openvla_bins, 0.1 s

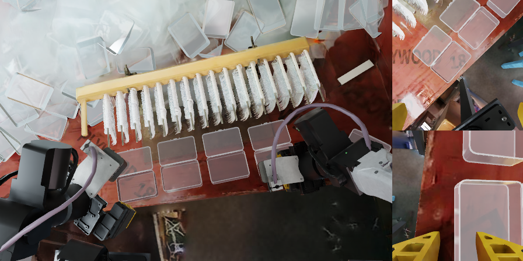R 190 88 919, -38 21 90, -23 -97 13, 30. L -164 113 770, 36 -1 93, 78 55 -29, 94. Camera 933, -12 -33 -94

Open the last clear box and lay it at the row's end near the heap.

127 127 126 129 127 128 86 128 128 128 128 128 128 255
